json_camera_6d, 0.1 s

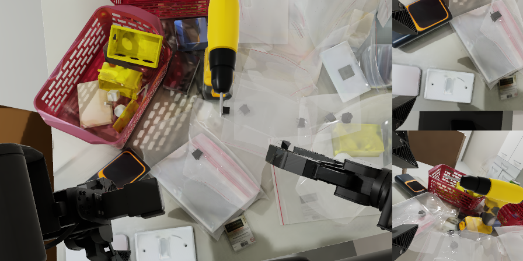R 135 35 691, -76 -28 59, 59 7 80, 86. L -129 162 738, 20 27 94, 22 92 -31, 92. Camera 846, 0 -30 -95
{"right": {"position": [0.135, 0.035, 0.691], "rotation": [0.260, -0.959, -0.112, 0.592, 0.067, 0.803], "gripper": 0.086}, "left": {"position": [-0.129, 0.162, 0.738], "rotation": [0.955, -0.268, -0.126, 0.218, 0.925, -0.312], "gripper": 0.092}}

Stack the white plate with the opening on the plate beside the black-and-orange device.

{"right": {"position": [0.135, 0.035, 0.691], "rotation": [0.260, -0.959, -0.113, 0.593, 0.066, 0.803], "gripper": 0.086}, "left": {"position": [-0.083, 0.201, 0.746], "rotation": [0.962, -0.184, -0.200, 0.118, 0.945, -0.304], "gripper": 0.092}}
